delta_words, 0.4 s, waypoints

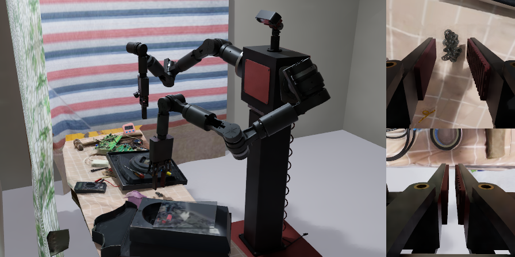R -263 714 2154, -1 100 0, -32 0 95, 6. L -145 832 1586, -9 100 2, 78 5 62, 32. Camera 867, 0 34 94, 100 0 0

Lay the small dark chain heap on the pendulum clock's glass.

R right 0 tipaway 0 open 2 L right 2 down 20 near 4 tipaway 0 open 4
